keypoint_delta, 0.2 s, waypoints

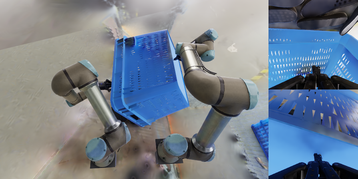R 314 853 794, -49 85 18, -19 -31 93, 1. L -189 1168 759, 83 44 33, -29 -15 94, 1. Camera 1458, -1 85 52, 100 1 0

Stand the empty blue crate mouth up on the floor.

R515505502501501493499499502 L517518435507501485506500475
